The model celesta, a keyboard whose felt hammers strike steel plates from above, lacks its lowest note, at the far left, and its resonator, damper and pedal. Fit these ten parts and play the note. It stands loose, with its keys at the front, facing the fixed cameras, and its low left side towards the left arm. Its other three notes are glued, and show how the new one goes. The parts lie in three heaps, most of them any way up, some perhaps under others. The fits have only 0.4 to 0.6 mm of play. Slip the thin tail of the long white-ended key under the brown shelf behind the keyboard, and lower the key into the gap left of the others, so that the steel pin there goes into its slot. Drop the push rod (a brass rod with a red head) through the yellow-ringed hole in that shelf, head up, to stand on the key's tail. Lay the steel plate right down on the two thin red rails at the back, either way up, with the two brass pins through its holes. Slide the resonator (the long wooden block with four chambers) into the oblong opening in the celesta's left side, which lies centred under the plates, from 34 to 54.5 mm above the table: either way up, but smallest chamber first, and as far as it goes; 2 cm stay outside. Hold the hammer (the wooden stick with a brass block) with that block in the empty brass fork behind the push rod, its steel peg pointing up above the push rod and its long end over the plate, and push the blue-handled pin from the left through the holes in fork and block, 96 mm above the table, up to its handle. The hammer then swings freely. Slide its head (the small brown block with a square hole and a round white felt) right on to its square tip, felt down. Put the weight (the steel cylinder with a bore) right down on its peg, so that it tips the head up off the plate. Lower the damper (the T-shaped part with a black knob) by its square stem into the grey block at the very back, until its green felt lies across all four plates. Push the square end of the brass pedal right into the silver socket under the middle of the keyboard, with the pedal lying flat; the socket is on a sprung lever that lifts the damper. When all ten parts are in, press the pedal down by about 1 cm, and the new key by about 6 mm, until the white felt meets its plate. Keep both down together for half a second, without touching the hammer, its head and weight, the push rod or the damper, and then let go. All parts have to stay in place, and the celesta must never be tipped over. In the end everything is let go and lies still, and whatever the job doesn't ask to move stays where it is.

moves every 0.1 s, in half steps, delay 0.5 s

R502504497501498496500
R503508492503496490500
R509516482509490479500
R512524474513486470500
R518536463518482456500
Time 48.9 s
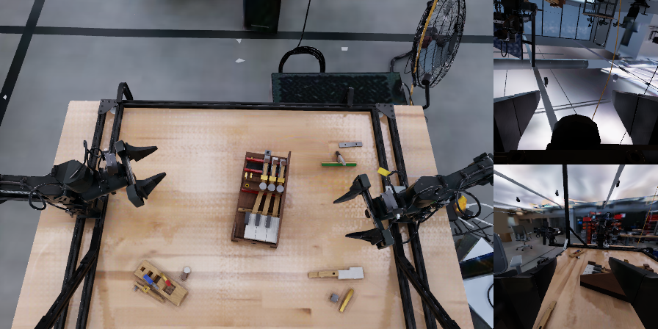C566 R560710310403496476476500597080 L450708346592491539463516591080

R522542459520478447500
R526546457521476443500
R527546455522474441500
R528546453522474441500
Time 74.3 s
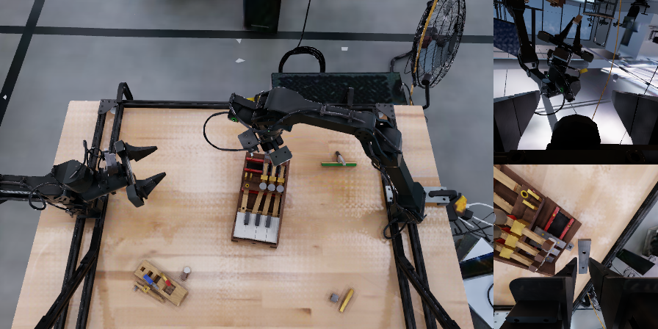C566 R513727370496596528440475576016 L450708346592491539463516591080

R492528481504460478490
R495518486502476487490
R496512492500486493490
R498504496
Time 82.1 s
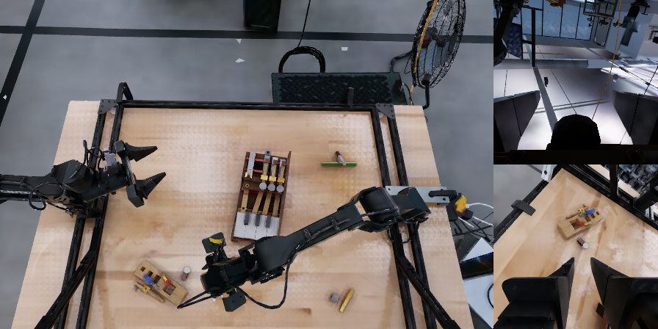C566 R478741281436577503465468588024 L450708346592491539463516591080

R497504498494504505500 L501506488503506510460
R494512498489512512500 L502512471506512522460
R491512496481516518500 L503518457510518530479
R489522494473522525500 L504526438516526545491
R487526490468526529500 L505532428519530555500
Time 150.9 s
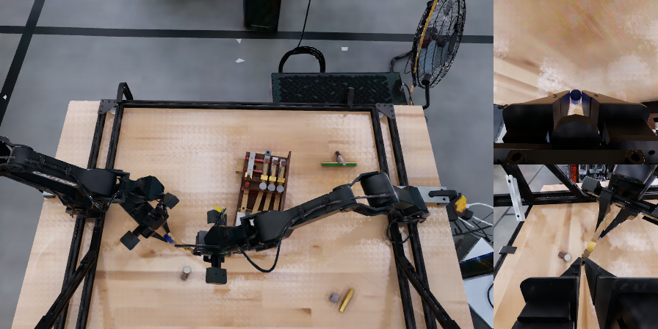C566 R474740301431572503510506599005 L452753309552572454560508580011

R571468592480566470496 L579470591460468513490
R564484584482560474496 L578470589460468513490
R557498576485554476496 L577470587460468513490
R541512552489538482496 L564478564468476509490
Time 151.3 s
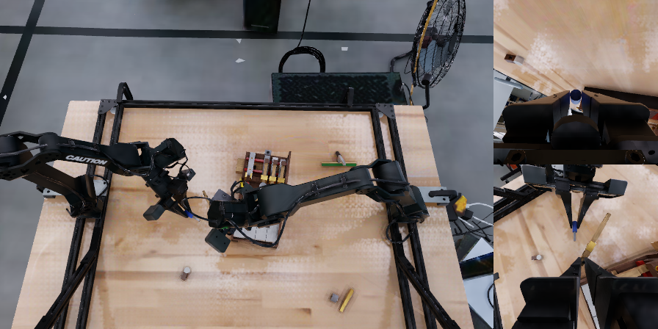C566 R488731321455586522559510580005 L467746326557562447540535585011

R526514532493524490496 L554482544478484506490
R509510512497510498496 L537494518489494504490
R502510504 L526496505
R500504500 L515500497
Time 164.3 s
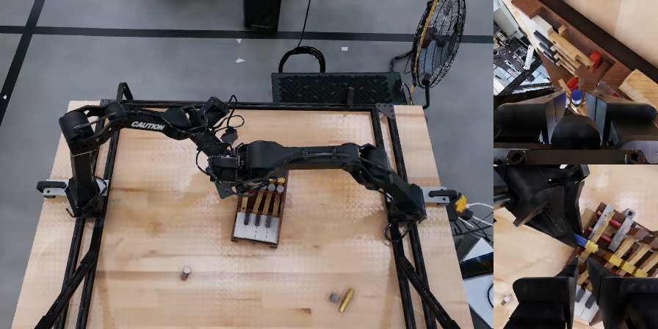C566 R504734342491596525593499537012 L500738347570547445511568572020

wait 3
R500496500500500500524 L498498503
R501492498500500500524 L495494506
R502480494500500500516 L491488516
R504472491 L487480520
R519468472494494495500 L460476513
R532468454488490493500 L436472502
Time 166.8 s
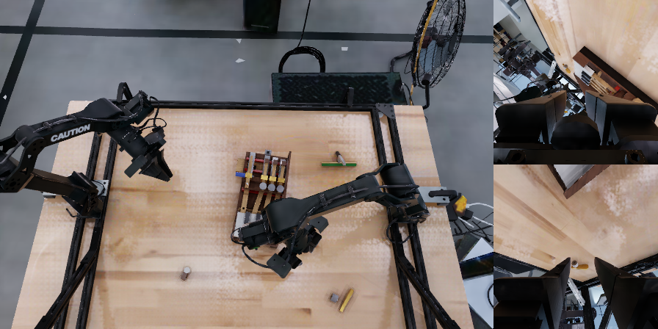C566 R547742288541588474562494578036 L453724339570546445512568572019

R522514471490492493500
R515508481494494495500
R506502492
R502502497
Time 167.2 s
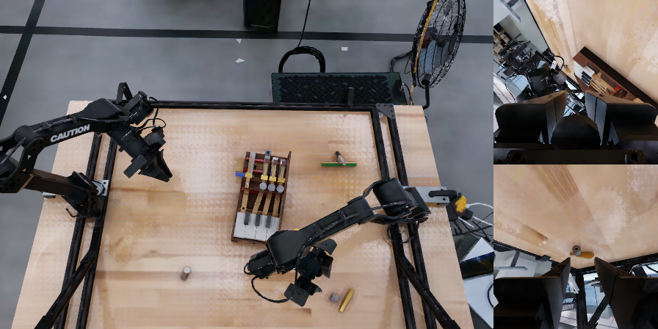C566 R559749274557575467551498586036 L453724339570546445512568572019

hold
hold
hold
R500506500
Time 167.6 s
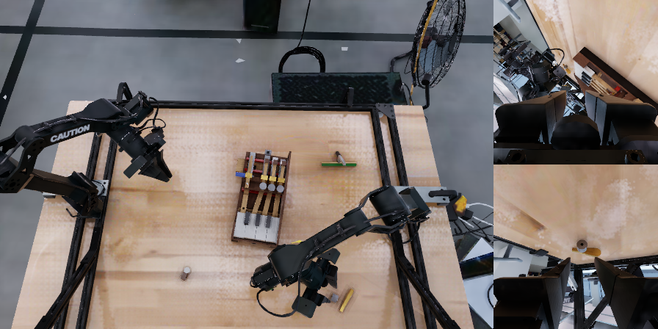C566 R562751270561571466548500588036 L453724339570546445512568572019

R502510497
R505520496
R509528494501498498500
R511530496
R511526496
R508520496
R504514498
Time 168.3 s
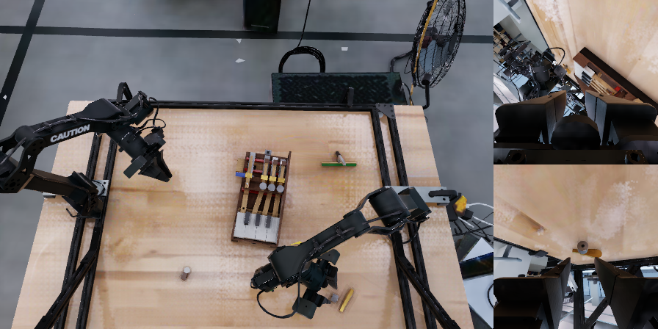C566 R562752269561571466547501588036 L453724339570546445512568572019

R504510498
R503506500
hold
hold
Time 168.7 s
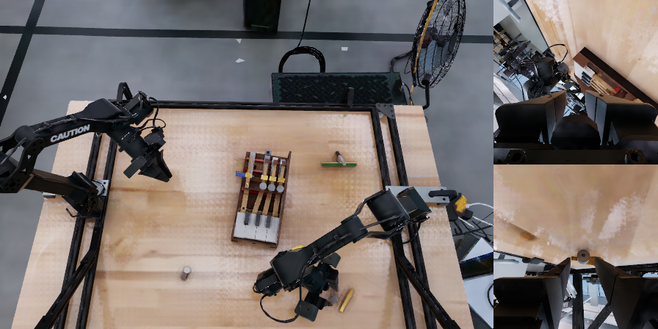C566 R564757269562571467546500589036 L453724339570546445512568572019

hold
hold
hold
hold
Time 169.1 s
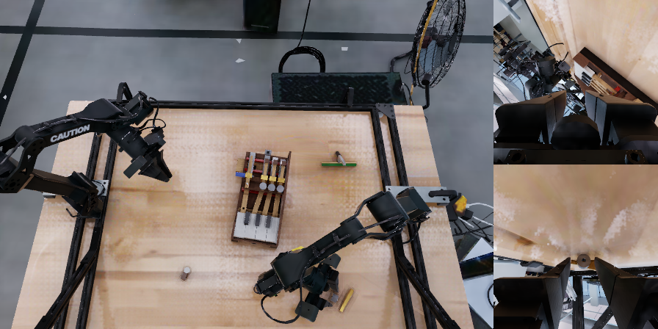C566 R565759268562571467546500589036 L453724339570546445512568572019

R500500500500498500464
R498500499500498500464
R498500499500500500477
R500500500499500502481
R500500500500500500481
R500500500498500499481
hold
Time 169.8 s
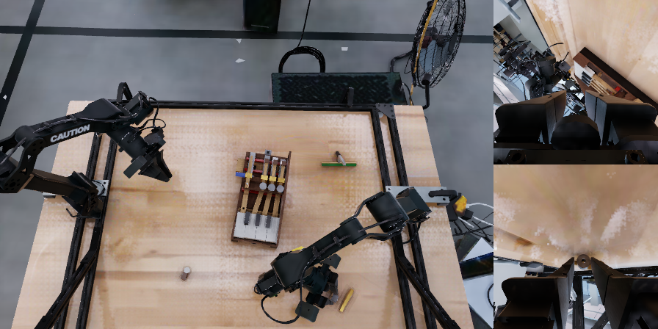C566 R565759268562571468546500589020 L453724339570546445512568572019

hold
hold
hold
R500494500
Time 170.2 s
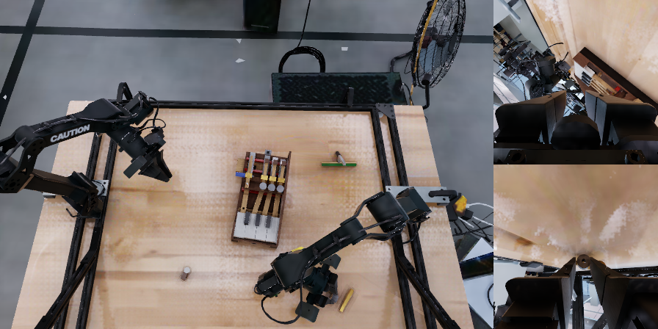C566 R565759268562571467546500589020 L453724339570546445512568572019

R500488500
R499474502500498503490
R498464503
R481456525495484516490
R462452547491472528490
R441450571488460542490
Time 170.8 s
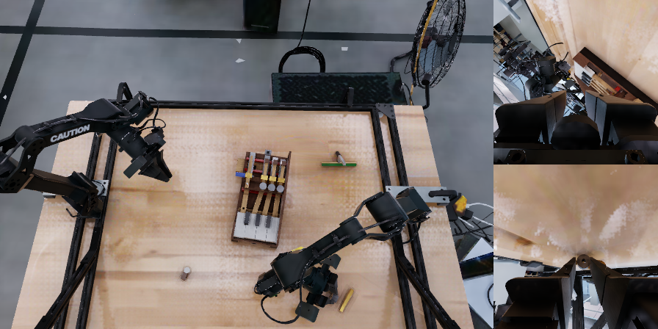C566 R565758268563571467546500589020 L453724339570546445512568572019

R431452581488454549490
R426452587486450552490
R427452585486450552490
R426454587486450552490
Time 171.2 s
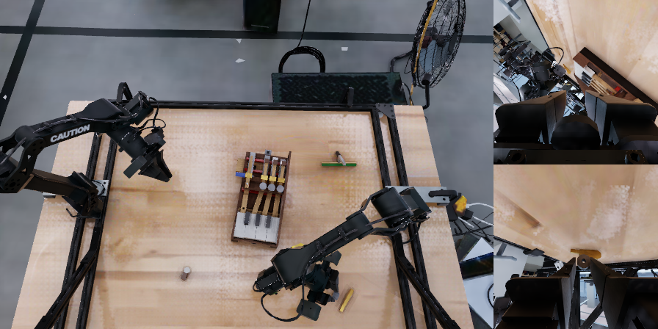C566 R561750273558576471536507593020 L453724339570546445512568572019

R426458587486450552490
R426462587486450552490
R423466587486450552490
R422472589486450552490
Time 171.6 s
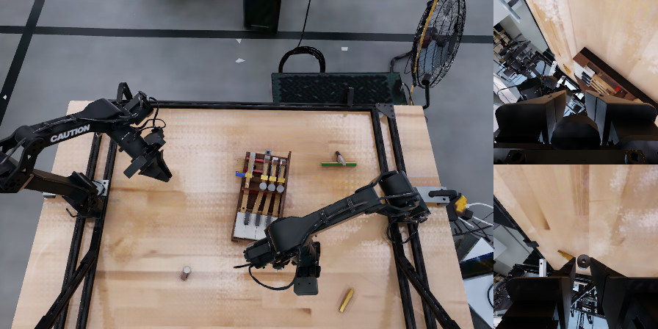C566 R547740289539590478499524597020 L453724339570546445512568572019

R424476590486450552490
R424478590486450552490
R422480589486450552490
R422482589486452552490
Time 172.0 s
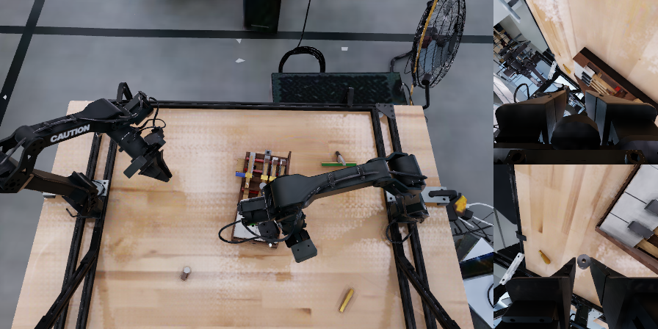C566 R534734304516596477463527589020 L453724339570546445512568572019

R423484587487452550490
R445492566491464538490
R462502547493476525490
R483514519496490509490
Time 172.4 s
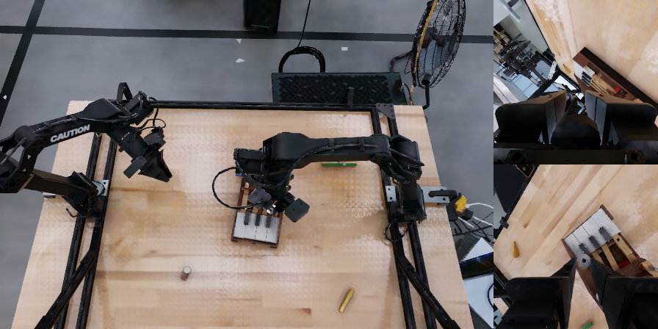C566 R517729324489593465424514563020 L453724339570546445512568572019

R494518511
R501514506
R500508503
hold
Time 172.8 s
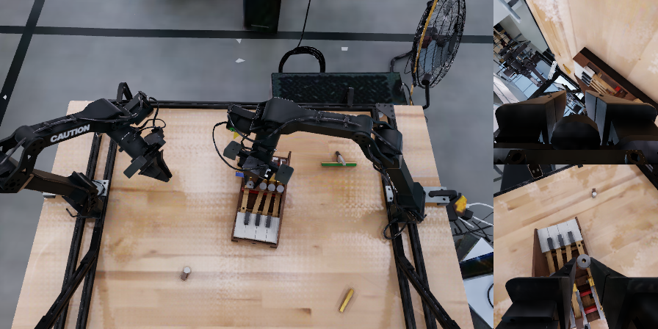C566 R505728338475585453409496541020 L453724339570546445512568572019

hold
hold
hold
hold
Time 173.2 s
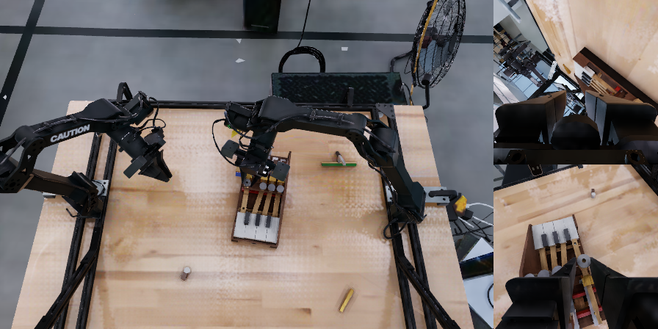C566 R504730339475584452408495540020 L453724339570546445512568572019

R499504502500498503490
R500508503501498506490
R499506504
hold
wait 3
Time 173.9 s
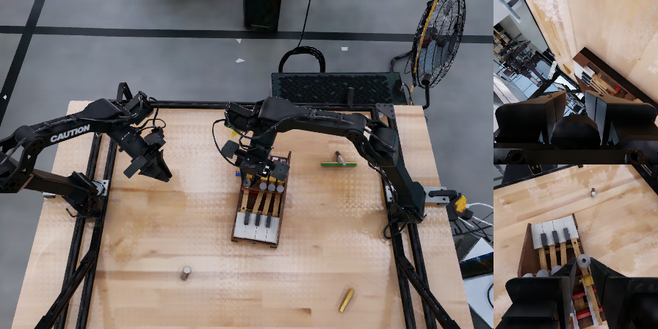C566 R504731340474584452408494539020 L453724339570546445512568572019

R502504501
R503508502500500503490
R502508501
R500506500
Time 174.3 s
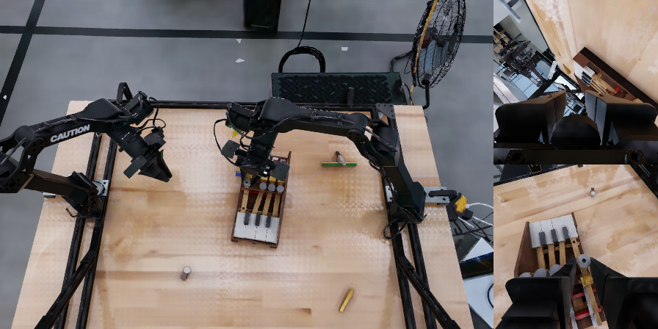C566 R504732340473584452408493539020 L453724339570546445512568572019

R500504500
R500504500
hold
hold
hold
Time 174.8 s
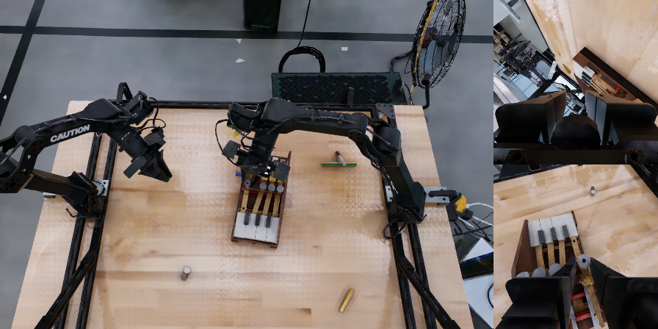C566 R504733340472583452408492539020 L453724339570546445512568572019

hold
hold
R502504501
R502508501
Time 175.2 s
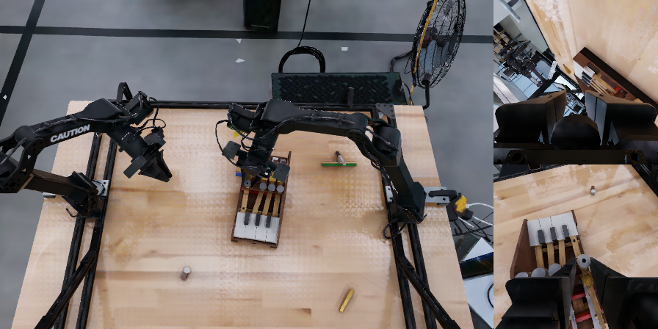C566 R504733340472583452408492539020 L453724339570546445512568572019

R499508502
R499508502
R499508502
R500508503
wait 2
R500502500
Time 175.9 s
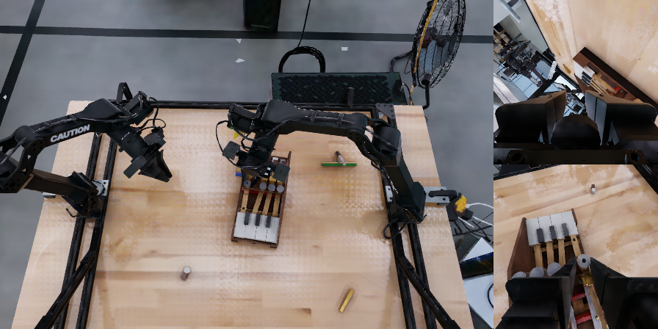C566 R504735341472583452408492539020 L453724339570546445512568572019

R500500500
hold
hold
hold
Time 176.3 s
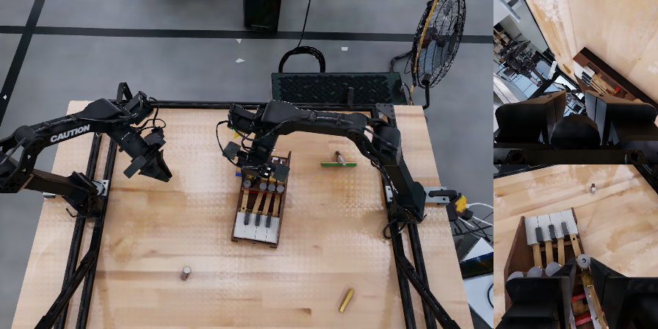C566 R504736341472583452408491539020 L453724339570546445512568572019

hold
hold
hold
R500500500500500500514
R500500500500500500508
R501500498501500498506
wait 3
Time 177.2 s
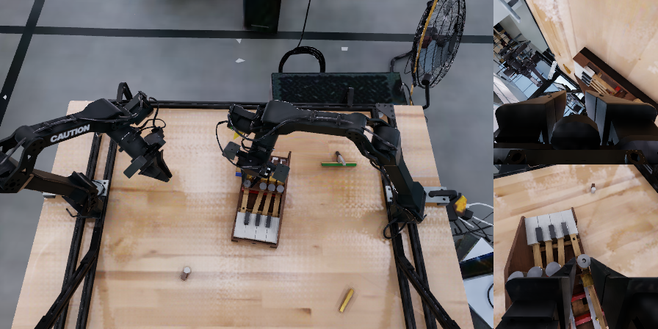C566 R504736341472583452408492539020 L453724339570546445512568572019

hold
hold
hold
hold
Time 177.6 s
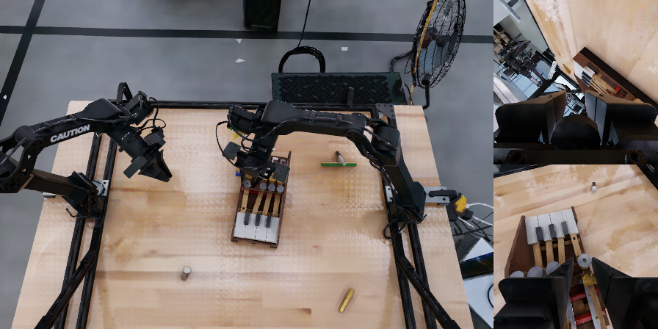C566 R504736341473584453408492539027 L453724339570546445512568572019

hold
L501500496506504499513
L501502488510510500513
L505508474518524499509
L506512462527536498500
R500496503 L508518446538550496500
R502494507 L509522439548558496500
R506482509 L511522433551564496500
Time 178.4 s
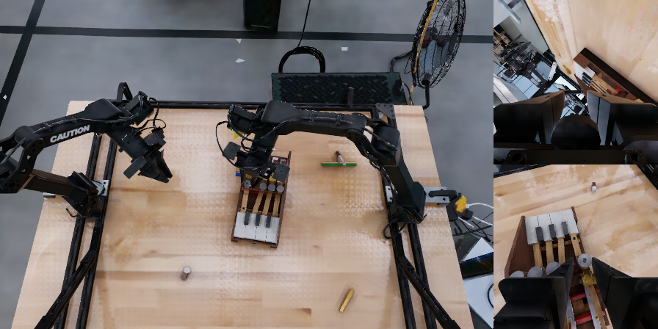C566 R504736341473584453408492539027 L453724338568548444514566574031

R509474514 L511524433551566496500
R504454508506500509500 L509524432552566494500
R498438496512502517500 L509524432554566496500
R472458448523502525500 L512522434554566496500
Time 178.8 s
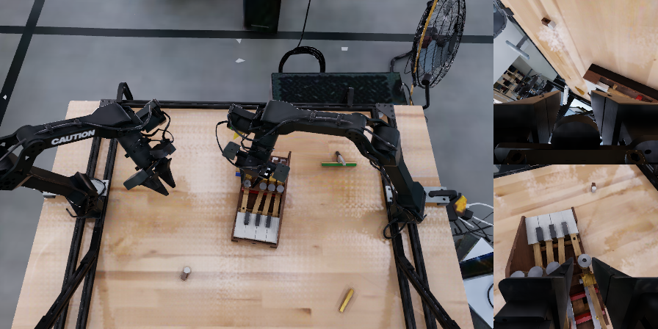C566 R505735341473584453408492539027 L454728328550561439540547579032

R451488410529502532500 L512524434552568494500
R439502388531502536500 L512522434551568496500
R438500390531502536500 L512522434552566497500
R438498390532502534500 L512522434552566494500
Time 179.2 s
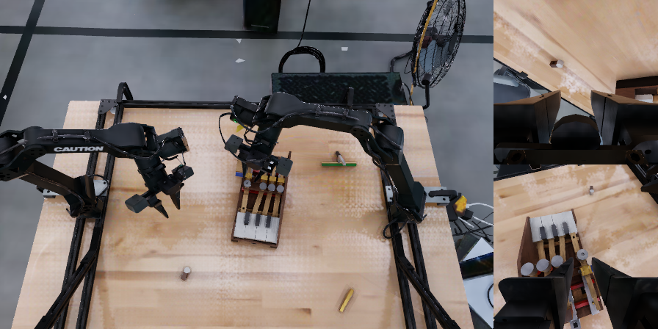C566 R505727343468584456409485539027 L456732315524581447575518563032

R440500391533502535500 L514522435552566494500
R443504396532502534500 L513520437551566496500
R447512404532504534500 L514520438551564496500
R461532433529504532500 L511532453540550497500
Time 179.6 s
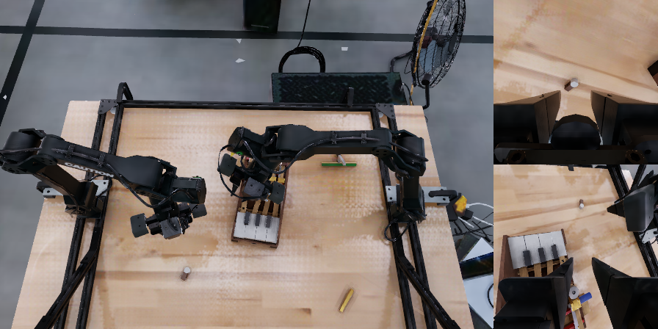C566 R496725325451582472415461534027 L458736303508594468596502529032

R474550452525502529500 L509544472528534496500
R486564479522502524500 L507552490513516500500
R494564491520500520500 L504554498504506501500
R499554502515502517500 L502540504
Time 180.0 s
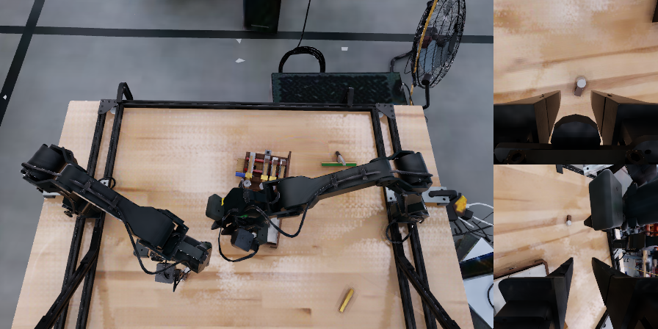C566 R482726301429570491430432520027 L462741289504600505597497477032

R500544503510500513500 L500526503
R500530500507500508500 L499512502
R500518500505500504500 L499504502
R500510503
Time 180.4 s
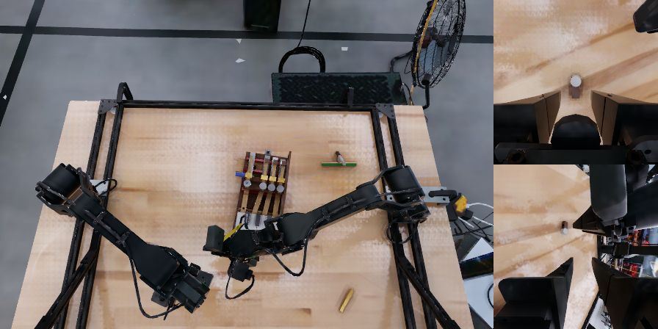C566 R479738295418557502444418509027 L463750286506598516592500462032

R502504501
hold
hold
hold
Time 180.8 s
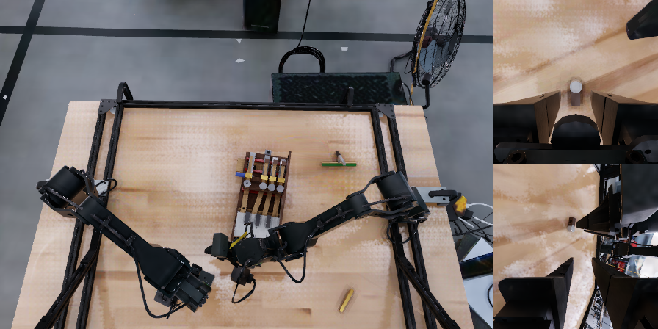C566 R479744296414551505449414504027 L463753286506598516592500462032

L500506500
L502510501
L499520504
L500526503
L499526502
L499522502
L499518502
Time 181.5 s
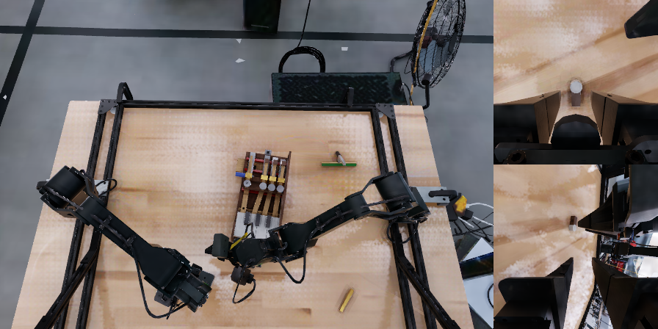C566 R479745296414551505449414503027 L463754286506598516592500462032

L500516503
L502510501
L499506502
hold
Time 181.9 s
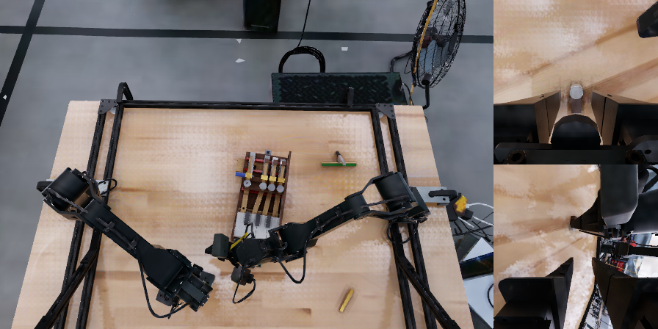C566 R479745296414551505449414503027 L463759287506598516592500462032

hold
hold
hold
L500500500498500499468
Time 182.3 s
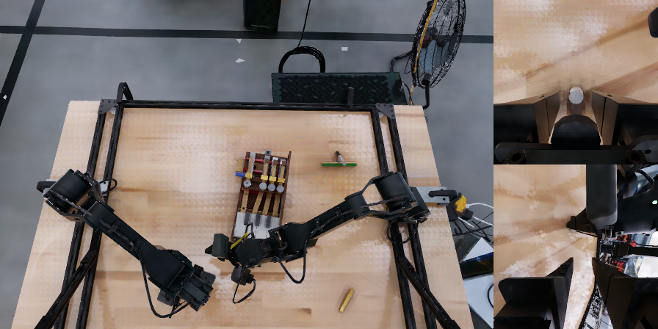C566 R479745296414551505449414503027 L463761287506598516592500462032

L500500500498500499468
L500500500500500500481
L500502500500500500486
L501500498500500500486
L500500500500500500486
